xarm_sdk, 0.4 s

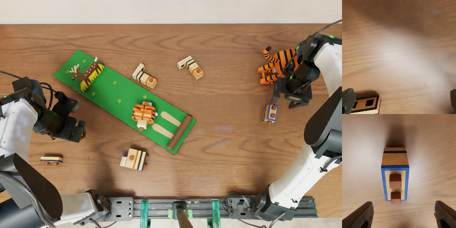R 336 -358 94, -25 4 -97, -28 -96 4, 59. L 241 364 94, 0 -4 -100, -22 -97 4, 91. Camera 65 33 784, 33 -1 -95, -1 -100 0
right.set_servo_cartesian([336.1, -358.4, 94.3, 177.9, 14.5, -17.0])
right.set_gripper_position(542)
left.set_servo_cartesian([241.2, 363.6, 94.3, 177.5, -0.5, -12.7])
left.set_gripper_position(835)

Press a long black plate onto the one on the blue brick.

right.set_servo_cartesian([336.3, -351.5, 85.6, 180.1, 16.0, -16.5])
right.set_gripper_position(545)
left.set_servo_cartesian([188.4, 447.1, 82.9, 180.2, 14.1, -2.8])
left.set_gripper_position(844)
